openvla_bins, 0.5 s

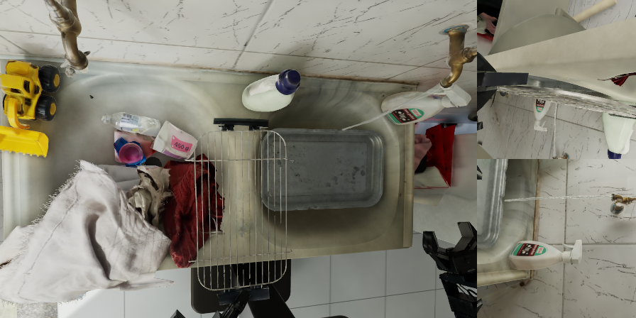R 532 161 665, -19 -96 19, 96 -15 22, 107. L 13 375 706, 59 -76 27, 19 -20 -96, 9. Camera 717, 21 2 -98

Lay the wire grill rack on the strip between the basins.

128 128 128 128 128 128 255 133 128 148 128 128 128 0
